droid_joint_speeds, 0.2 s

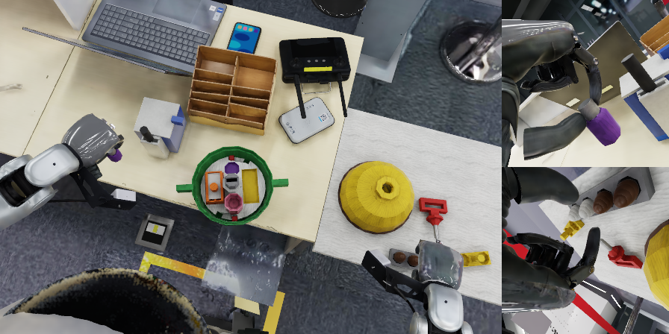R joints 14 -28 -5 -100 70 16 5, 305 -437 72, 1 -20 -98, 100 3 1, 35, tips 68 126 82, 21 161 114, 8 114 53, -11 115 52, -33 111 53. L joints -13 46 -31 -113 -70 -26 4, 359 294 157, 30 17 -94, -75 65 -12, 16, tips 43 -115 88, 16 -135 113, -6 -101 57, -21 -103 55, -45 -99 55. Camera 157 -85 1002, 28 7 -96, 26 -97 0

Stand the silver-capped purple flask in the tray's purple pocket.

[0.01, 0.02, -0.02, -0.01, 0.02, 0.01, -0.02, 0.56, 0.000, 0.000, 0.000, 0.000, 0.000, 0.000, 0.000, 0.000, 0.000, 0.000, 0.000, 0.000, 0.000, 0.000, 0.000, -0.55, -0.42, -0.55, 0.21, -0.29, -0.04, -0.39, 1.00, 0.000, 0.000, 0.000, 0.000, 0.000, 0.000, 0.000, 0.000, 0.000, 0.000, 0.000, 0.000, 0.000, 0.000, 0.000]
